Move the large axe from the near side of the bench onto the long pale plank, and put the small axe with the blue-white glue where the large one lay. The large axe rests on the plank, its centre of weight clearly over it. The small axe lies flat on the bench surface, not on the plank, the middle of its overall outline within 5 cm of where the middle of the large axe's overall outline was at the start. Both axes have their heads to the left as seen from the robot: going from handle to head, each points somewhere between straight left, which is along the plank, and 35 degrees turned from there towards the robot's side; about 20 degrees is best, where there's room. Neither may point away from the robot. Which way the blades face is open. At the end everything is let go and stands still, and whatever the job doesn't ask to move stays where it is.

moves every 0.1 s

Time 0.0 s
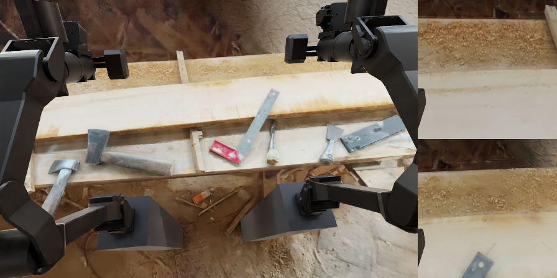C562 R570600370493565576600501508086 L431601358493565575600501509087

L498505496499504503500
L496510491498509505500
L490523480494520512500
L487532472492530518500
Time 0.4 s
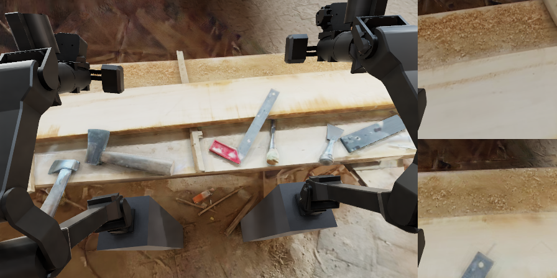C562 R570600370493565576600501508086 L428608352500569572599511489086

L483542464490538523500
L481546460489542525500
L479549458488543526500
L479548458488543526500
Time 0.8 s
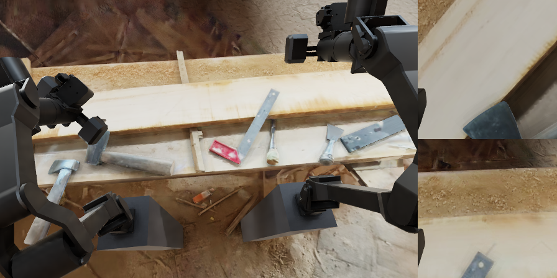C562 R570600370493565576600501508086 L420626335514581557568534435086

L479548458488543526500
L479548458488543526500
L480544461489540524500
L481540465490535521500
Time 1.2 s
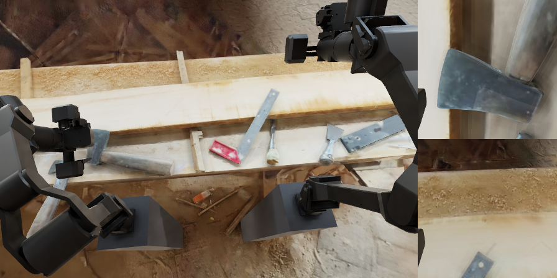C562 R570600370493565576600501508086 L412644319512593536508535407086

L487527476494524514500
L492517485496515509500
L496507494498507504500
L498502498499502502500
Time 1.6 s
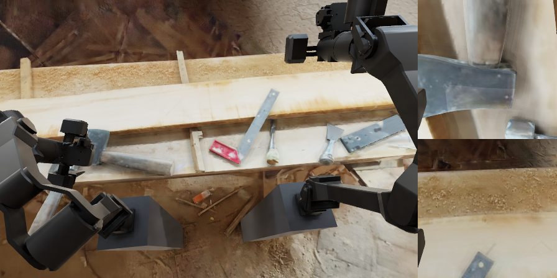C562 R570600370493565576600501508086 L409650313509595529485530406086

hold
hold
hold
hold
L502506503501500500496
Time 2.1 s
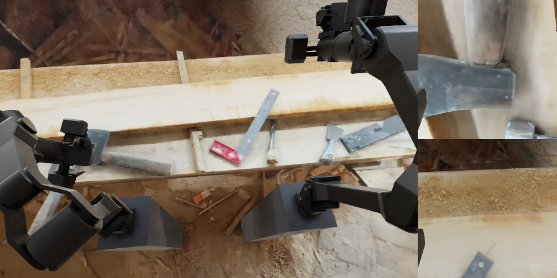C562 R570600370493565576600501508086 L410651313509595529486530406085

L504513506
L507527513500500500486
L510538518500500500492
L508538516500500500493
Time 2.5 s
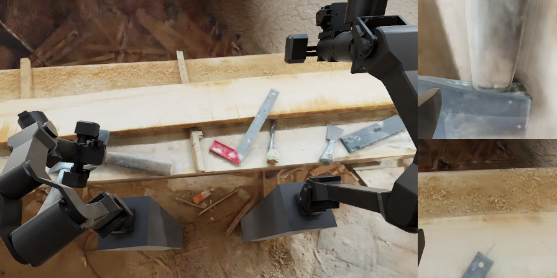C562 R570600370493565576600501508086 L413662318508595529486530406069

L505533513
L502526510
L502521508
L501517506
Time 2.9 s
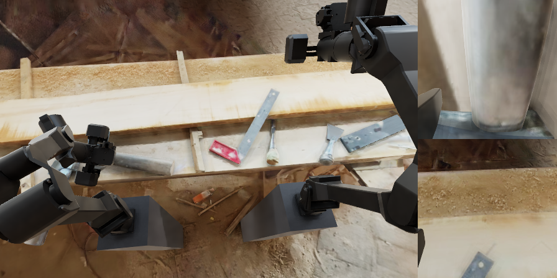C562 R570600370493565576600501508086 L414672322508595529485530406068

L501515505
L500508503501500500460
L500503501500500500460
L500501499500500500460
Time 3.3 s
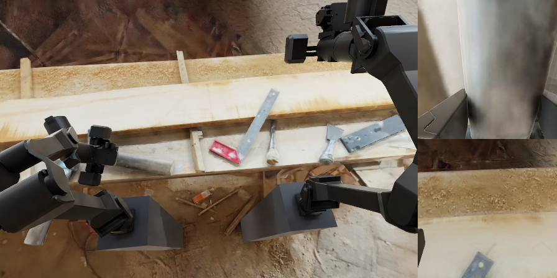C562 R570600370493565576600501508086 L414675323508595530485531406035

L501500500500500500465
L501500499500500500466
L500500499500500500466
L500501499500500500466
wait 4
L500493500499499500490
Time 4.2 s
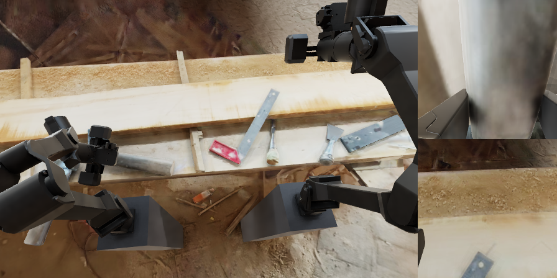C562 R570600370493565576600501508086 L414675323508595530485531406034

L500486501498498499490
L498469504496496499490
L498456508496494500490
L495459524492489499490
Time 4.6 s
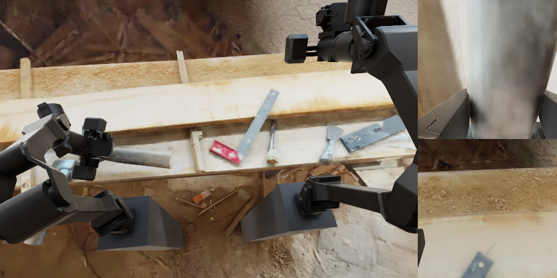C562 R570600370493565576600501508086 L414665323508597523491524403034

L494470537488485498490
L493482550485482497490
L493490555485481497490
L493494556484480496490
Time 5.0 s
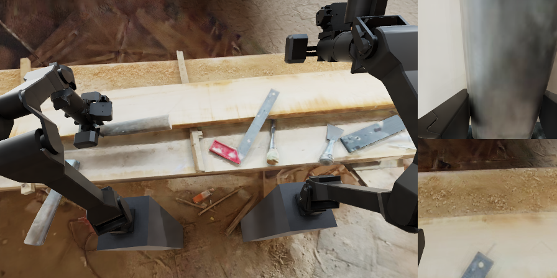C562 R570600370493565576600501508086 L411658343509600500518499402034

L492493556484480497490
L493498552485482497490
L494503546486484497490
L497509528492490499490
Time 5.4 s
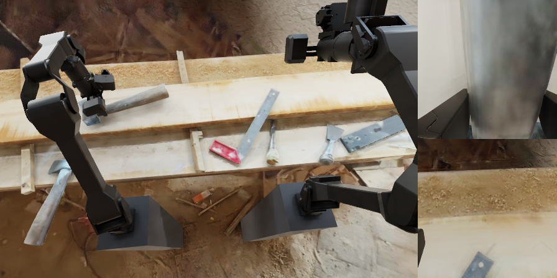C562 R570600370493565576600501508086 L409660363515597481539477411034

L499512512498496500490
L499510503
L499506502
hold
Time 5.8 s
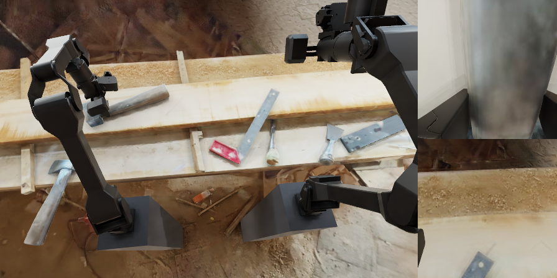C562 R570600370493565576600501508086 L409664364515597480541476412034

L500498502
L500498502
L500497502
L499497502
L499497502
L499498501
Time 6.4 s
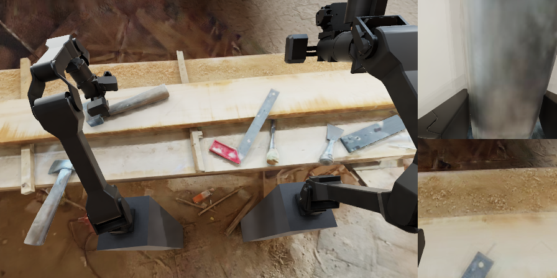C562 R570600370493565576600501508086 L409664364515597481541476412034

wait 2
L500501501
L500503500
L500503500
L500500500
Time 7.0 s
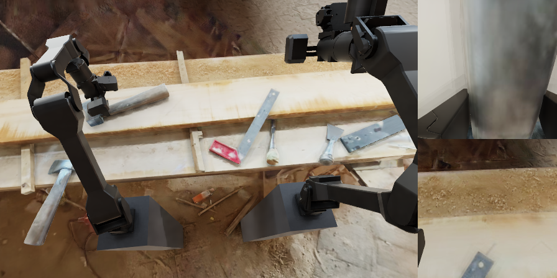C562 R570600370493565576600501508086 L409664365514597482541477412034

hold
hold
hold
hold
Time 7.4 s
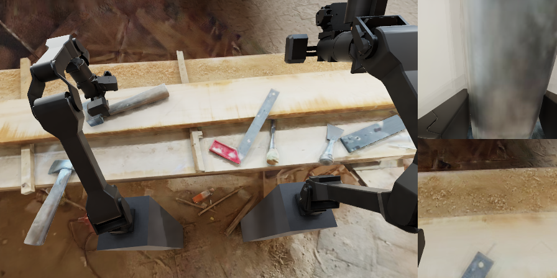C562 R570600370493565576600501508086 L409664365514597481541477412034

L499501500500500500523
L499500500500500500523
L500500500500500500522
L501502499
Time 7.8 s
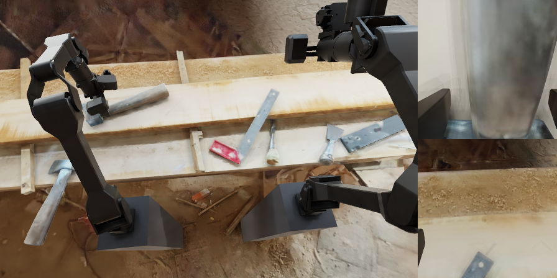C562 R570600370493565576600501508086 L408663365514597482541478412057

L500503499
L500502499
hold
hold
L500492500503499502500
